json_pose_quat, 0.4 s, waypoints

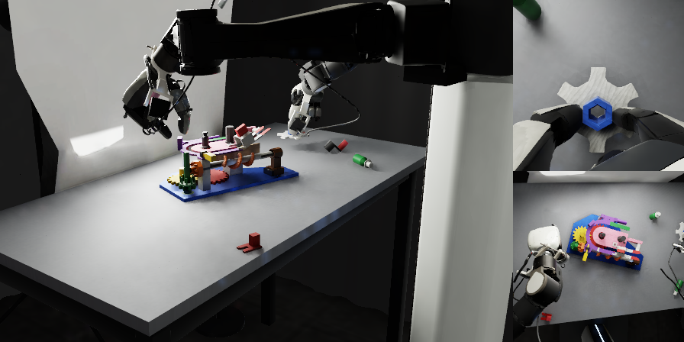R 553 -326 60, 28 16 -95, 51 -86 0, 27, tips -12 -98 80, -12 -45 85, -23 -74 14, -41 -74 7, -58 -73 -5. L 451 222 170, -14 -51 -85, 87 34 -35, 22, tips 12 -96 78, 13 -48 77, 18 -72 14, 35 -73 4, 53 -71 -3. Camera -527 1046 492, 64 -71 -31, -74 -67 0
{"right": {"position": [0.553, -0.326, 0.060], "rotation": [0.043, -0.952, -0.258, -0.156], "gripper": 0.027, "thumb": [-0.012, -0.098, 0.080], "index": [-0.012, -0.045, 0.085], "middle": [-0.023, -0.074, 0.014], "ring": [-0.041, -0.074, 0.007], "little": [-0.058, -0.073, -0.005]}, "left": {"position": [0.451, 0.222, 0.170], "rotation": [0.078, 0.508, 0.816, -0.263], "gripper": 0.022, "thumb": [0.012, -0.096, 0.078], "index": [0.013, -0.048, 0.077], "middle": [0.018, -0.072, 0.014], "ring": [0.035, -0.073, 0.004], "little": [0.053, -0.071, -0.003]}}

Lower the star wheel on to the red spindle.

{"right": {"position": [0.550, -0.282, 0.148], "rotation": [0.057, -0.924, -0.343, -0.159], "gripper": 0.000}, "left": {"rotation": [0.078, 0.509, 0.816, -0.263], "gripper": 0.028, "thumb": [0.012, -0.095, 0.078]}}
